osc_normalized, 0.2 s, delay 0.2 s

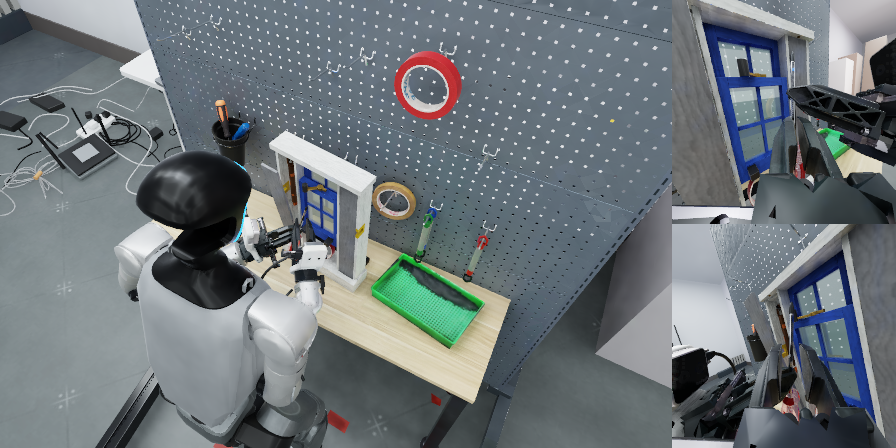R 276 22 259, 74 55 39, 66 -70 -26, 19. L 272 34 232, 72 -64 28, -65 -76 -8, 5. Camera -223 -360 1014, 55 32 -77, 51 -86 0

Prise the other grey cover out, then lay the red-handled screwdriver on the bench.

[0.002, -0.006, -0.002, 0.003, -0.002, 0.006, 1.00, 0.001, 0.003, 0.000, 0.000, 0.000, 0.000, 1.00]
